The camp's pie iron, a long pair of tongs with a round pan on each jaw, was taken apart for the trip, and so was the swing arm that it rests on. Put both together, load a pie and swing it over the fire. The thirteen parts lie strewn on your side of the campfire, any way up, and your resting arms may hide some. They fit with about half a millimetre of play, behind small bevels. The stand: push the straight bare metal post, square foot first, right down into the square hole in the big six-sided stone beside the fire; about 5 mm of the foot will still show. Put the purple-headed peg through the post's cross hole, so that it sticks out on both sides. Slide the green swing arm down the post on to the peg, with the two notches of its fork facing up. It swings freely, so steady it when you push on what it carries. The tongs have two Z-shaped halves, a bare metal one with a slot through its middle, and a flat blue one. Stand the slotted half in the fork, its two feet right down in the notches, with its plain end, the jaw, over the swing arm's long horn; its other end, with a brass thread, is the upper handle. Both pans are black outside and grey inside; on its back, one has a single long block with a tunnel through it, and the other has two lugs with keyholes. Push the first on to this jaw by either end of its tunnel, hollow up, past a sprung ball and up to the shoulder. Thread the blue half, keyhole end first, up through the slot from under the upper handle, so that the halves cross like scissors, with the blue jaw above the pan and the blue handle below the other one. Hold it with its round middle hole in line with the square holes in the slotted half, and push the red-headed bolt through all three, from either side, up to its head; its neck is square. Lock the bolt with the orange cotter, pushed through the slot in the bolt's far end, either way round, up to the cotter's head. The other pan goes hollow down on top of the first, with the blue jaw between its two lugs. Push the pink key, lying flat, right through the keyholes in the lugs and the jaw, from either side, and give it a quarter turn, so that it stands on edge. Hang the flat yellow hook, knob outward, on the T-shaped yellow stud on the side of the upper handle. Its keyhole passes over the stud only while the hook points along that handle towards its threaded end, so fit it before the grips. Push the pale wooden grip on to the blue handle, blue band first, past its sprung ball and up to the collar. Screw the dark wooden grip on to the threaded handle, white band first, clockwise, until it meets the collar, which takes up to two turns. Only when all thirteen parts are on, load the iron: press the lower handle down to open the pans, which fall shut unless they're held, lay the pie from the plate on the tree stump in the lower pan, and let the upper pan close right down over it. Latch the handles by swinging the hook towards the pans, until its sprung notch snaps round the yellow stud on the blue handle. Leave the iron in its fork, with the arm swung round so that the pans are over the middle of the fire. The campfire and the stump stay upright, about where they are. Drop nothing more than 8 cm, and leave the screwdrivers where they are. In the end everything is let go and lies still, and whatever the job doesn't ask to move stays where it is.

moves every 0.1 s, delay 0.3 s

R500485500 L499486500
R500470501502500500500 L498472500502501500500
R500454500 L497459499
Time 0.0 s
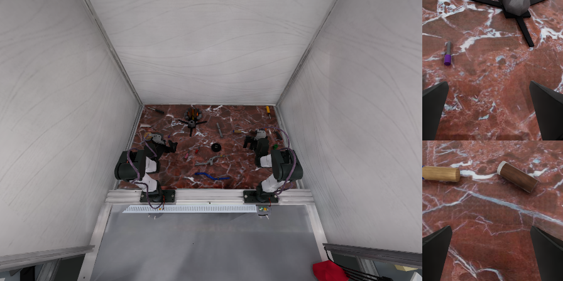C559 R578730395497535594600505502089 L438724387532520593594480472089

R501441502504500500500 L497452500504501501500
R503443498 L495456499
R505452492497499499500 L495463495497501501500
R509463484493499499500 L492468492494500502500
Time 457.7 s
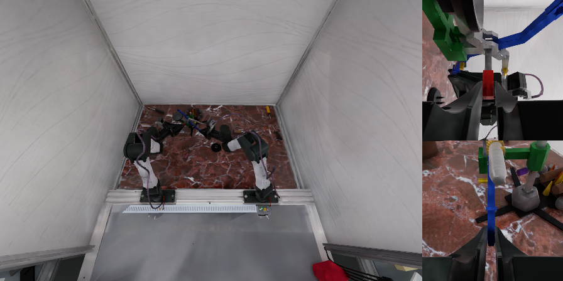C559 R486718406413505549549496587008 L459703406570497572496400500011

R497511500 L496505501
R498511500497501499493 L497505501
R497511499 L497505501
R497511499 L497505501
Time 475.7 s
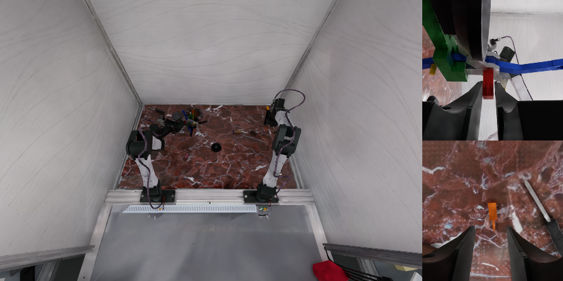C559 R613730427513587548597500475036 L461704412569498572494400503011

R497517502500496501500 L503498498
R496518501499496501500 L503498498
R496518499498496502500 L503498498
R496518499498497502500 L503498498
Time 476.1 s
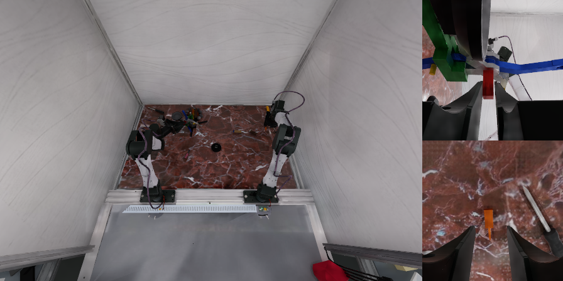C559 R614733428512586550597499477036 L461704412569498572494400503011

R495518499499497502500 L503498498
R496516500499497502500 L503498498
R496512499499497502500 L503498498
R495511497499497502500 L503498498
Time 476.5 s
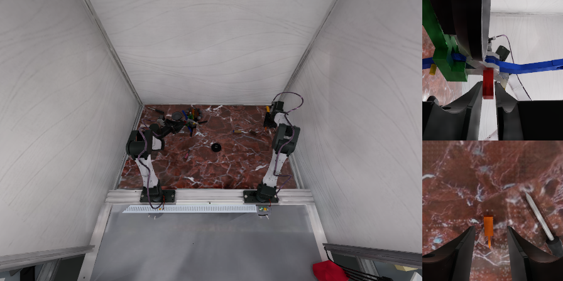C559 R614736429512586549598499478036 L461704412569498572494400503011

R496509497499497502500 L503498498
R496507497499497501500 L503498498
R496507496499497501500 L503498498
R496508495498498502500 L503498498
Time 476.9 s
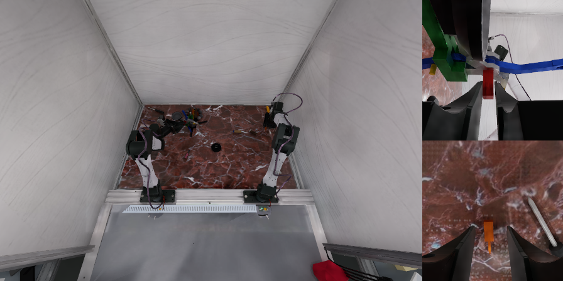C559 R614738430512586550598500478036 L461704412569498572494400503011

R496507495498498502500 L503498498
R497504497 L503498498
R498503498 L503498498
R499503498 L503498498
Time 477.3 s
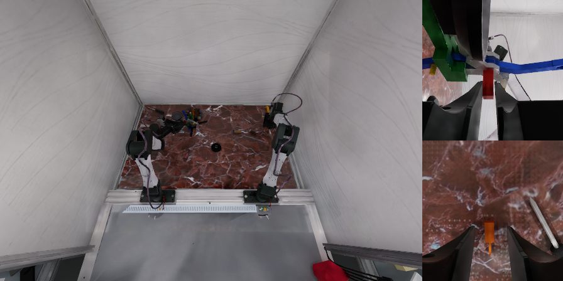C559 R614739430511586550598500479036 L461704412569498572494400503011

R499503498 L503498498
R499502498 L503498498
R500501498 L503498498
R500501498 L503498498
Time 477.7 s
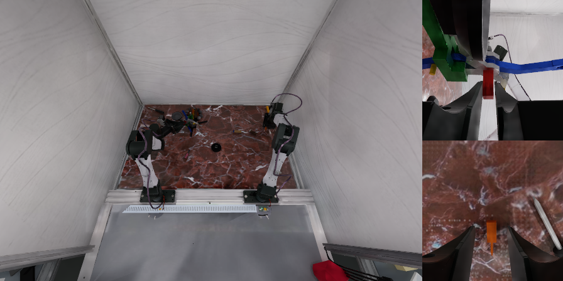C559 R613739430509586550598501480036 L461704412569498572494400503011

R500501498 L503498498
L503498498
R500501498 L503498498
L503498498
L503498498
L502498498
L503498498
R500500500500500500464 L503498498
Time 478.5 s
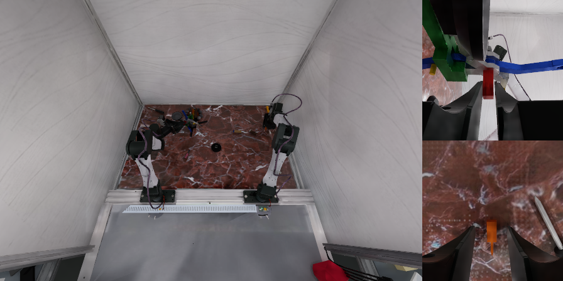C559 R613740429509587549598501480036 L461704412569498572494400503011

R500500500500500500464 L503498498
R500500500500500500477 L503498498
R499500500500500500491 L503498498
R499500500500500500491 L503498498
R499500500500500500491 L502498498
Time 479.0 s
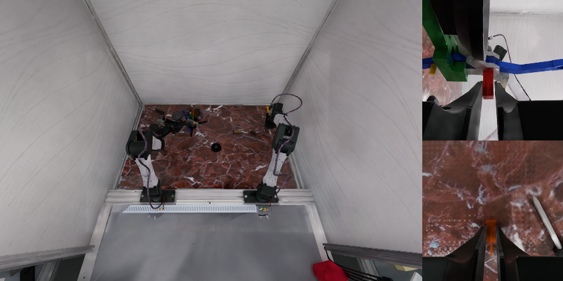C559 R613740429509587549598501480010 L461704412569498572494400503011

L502498499
L502498498
L502498498
L503498498
L502498499
L502498499
L503498498
L502498499
L502498498
L503498498
R500482502502500500491 L502498499
R501465505503500499491 L502498499
R497455503503503499491 L502498499
R493445501503505498491 L502498499
R486442494504509498491 L502498499
R479441486504513497491 L502498499
R474443481504514498491 L502498499
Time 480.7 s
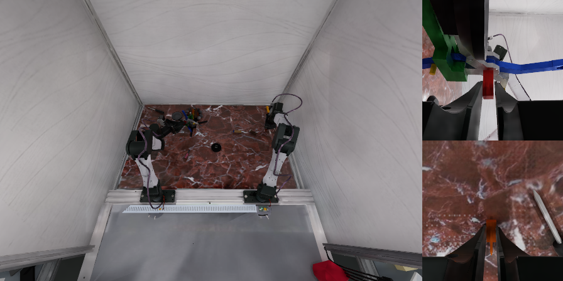C559 R613738427509589545598501479010 L461704412569498572494400503011

R468453477505518498490 L503498499
R467463476506522498490 L503498499
R474472482506520498490 L502498499
R474477483507521497490 L502498499
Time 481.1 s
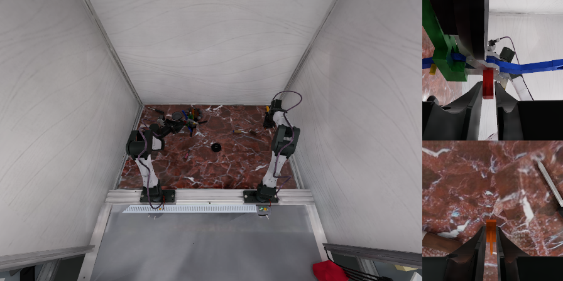C559 R607729422513589544596500471010 L461704412569498572494400503011

R476480483508522497490 L502498499
R478482482508521497490 L502498499
R476482482508521497490 L502498499
R477482482507522497490 L502498499
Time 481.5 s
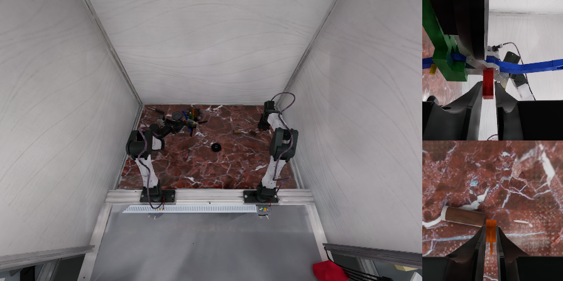C559 R596726414520589540590500456010 L461704412569498572494400503011

R477484478506522497490 L502499499
R475486474505523497490 L502498499
R473488472505524496490 L502498499
R478487477506522496490 L502498499
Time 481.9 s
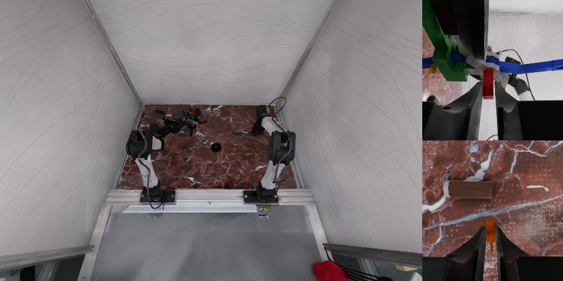C559 R586728405528590535580499440010 L461704412570498572494400503011

R478487477506523496490 L502498499
R478488475507524496490 L502499499
R484487479506521496490 L502499499
R482491477505520495490 L502498499
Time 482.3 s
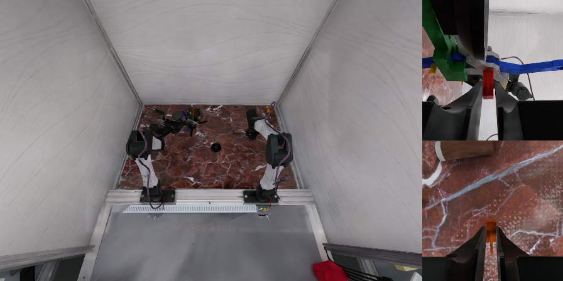C559 R577729397533590529570497429010 L461704412570498572494400503011

R482494476504521495490 L502498499
R486495479504518494490 L502499499
R479492479505519496490 L502499499
R475489482506521496490 L502498499
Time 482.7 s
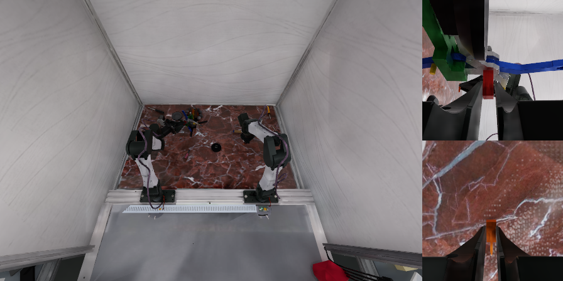C559 R568731389539589523555498416010 L461704412570498572494400503011

R482488488506518496490 L502499499
R480493486504518497490 L502499499
R482498484503518497490 L502499499
R482502482501517498490 L502498499
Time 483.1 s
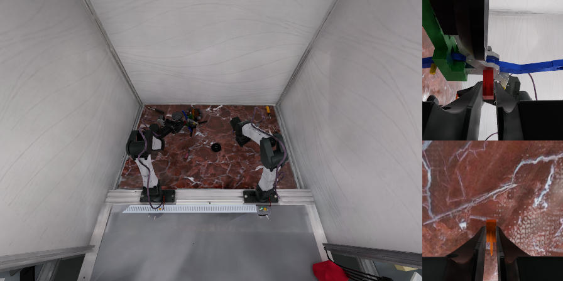C559 R560731383542589520543500410010 L461704412570498572494400503011

R486505480500514496490 L502499499
R493506482499511496490 L502498499
R499506483498510496490 L502498499
R502507483497507496490 L502498499
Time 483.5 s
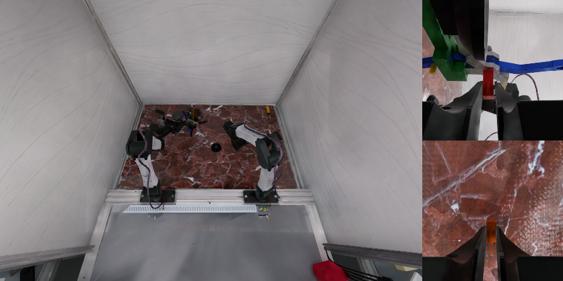C559 R553733378544588515530501405010 L461703412570498572494400503011

R503506484496505495490 L502499499
R502506488497503496490 L502499499
R501505493498501497490 L502499499
R501506496 L502499499
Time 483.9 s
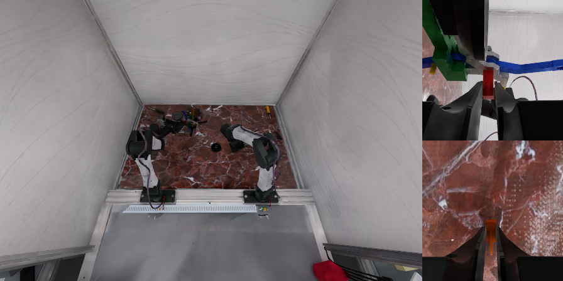C559 R551735375546588511522501402010 L461703412570498572494400503011

R500506499500500498490 L502499499
R498507501 L502499499
R499506501501500499490 L502499499
R499503500 L502498499
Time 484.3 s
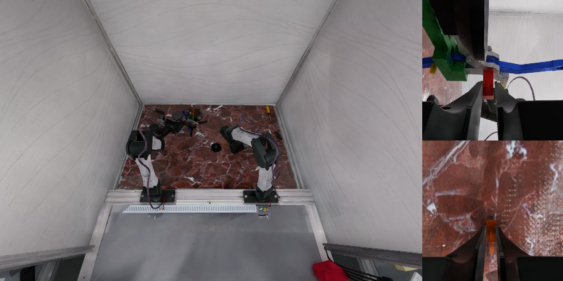C559 R551738374547588509520499402010 L461703412570498572494400503011

L502499499
L502499499
L502499499
L502498499
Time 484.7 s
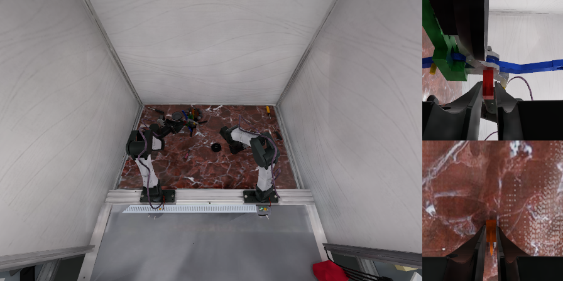C559 R551740374547588509519500402010 L461703412570498572494400503011

L502499499
L502498499
L502498499
L502499499
R502499500 L502499499
R502499500 L502499499
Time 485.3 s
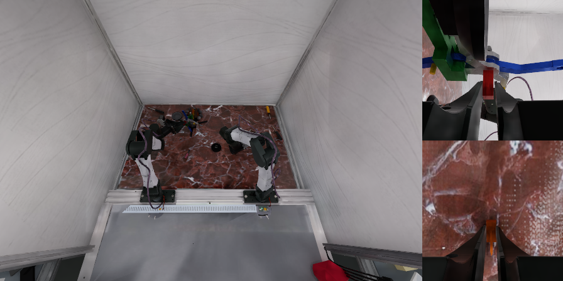C559 R551740374547588509519500402010 L461703412570498572494400503011

R502499500 L502498499
R502499500 L502498499
R502499500 L502499499
R502499500 L502499499
L502499499
R501499500500500500516 L502498499
R500500500500500500516 L502499499
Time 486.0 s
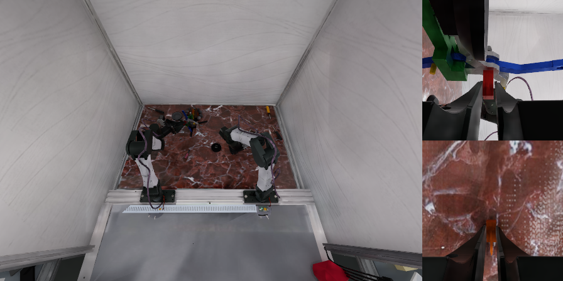C559 R551740374547588510520500402010 L461703412570498572494400503011

R500500500500500500515 L502499499
L502499499
L502498499
L502499499
